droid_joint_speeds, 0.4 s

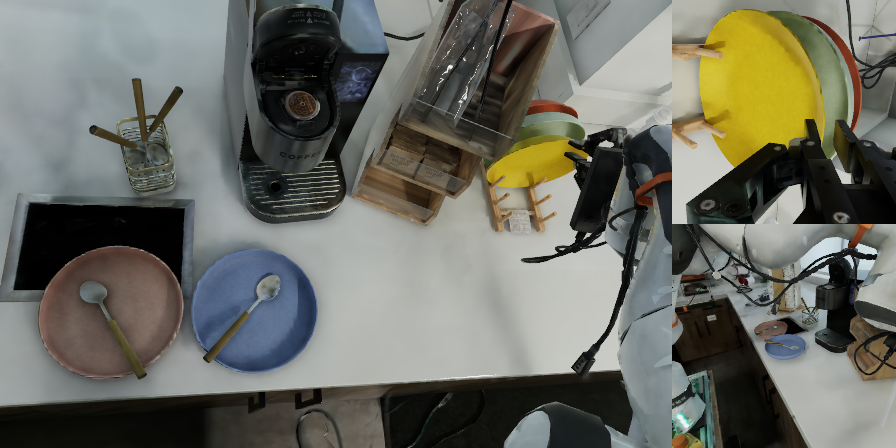R joints -28 31 -11 -87 66 145 6, 702 -453 221, 76 -1 -65, 65 2 76, 19. Camera 300 201 864, 36 -27 -89, -10 -96 25

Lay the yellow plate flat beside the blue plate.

[0.02, 0.17, -0.01, 0.18, 0.01, 0.01, 0.04, 0.78]
